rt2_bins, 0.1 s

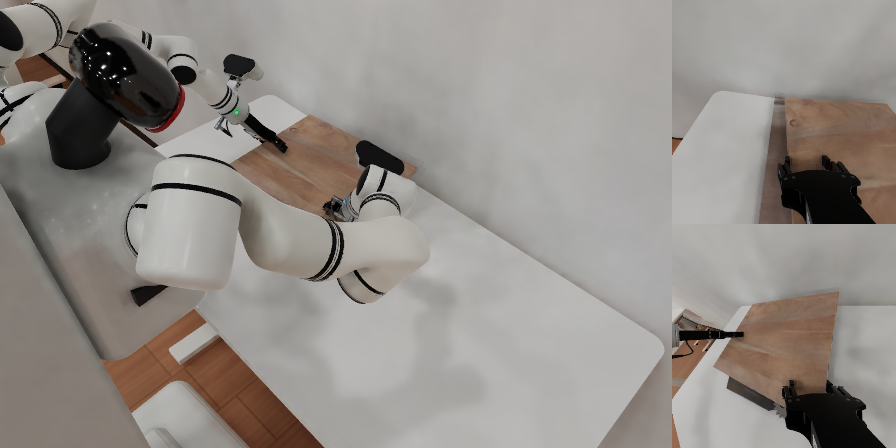R 444 -19 74, 31 52 -79, 35 -84 -41, 59. L 513 277 81, 54 -11 -84, 2 -99 15, 59. Camera -174 -562 894, 52 47 -71, 68 -73 1

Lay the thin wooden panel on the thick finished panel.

0 132 133 128 128 128 127 0 132 134 127 128 124 129 0
